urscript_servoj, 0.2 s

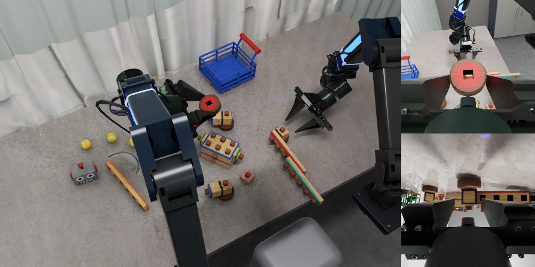R joints -26 144 81 -56 -52 -134, 338 -268 57, 6 85 -53, -99 0 -10, 48. L joints -10 110 85 -52 65 -97, 356 31 306, -9 -91 -41, -99 13 -7, 51. Camera -169 354 1037, 51 -29 -81, -51 -86 -1
servoj([-0.4469, 2.5206, 1.4194, -0.9793, -0.9063, -2.3377]) # right
rq_move(109) # right
servoj([-0.1659, 1.9223, 1.4788, -0.9069, 1.1399, -1.6855]) # left
rq_move(100) # left

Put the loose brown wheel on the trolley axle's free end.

servoj([-0.4469, 2.5208, 1.4191, -0.9808, -0.9076, -2.3365]) # right
rq_move(110) # right
servoj([-0.1759, 1.9218, 1.4541, -0.8623, 1.1163, -1.7122]) # left
rq_move(223) # left
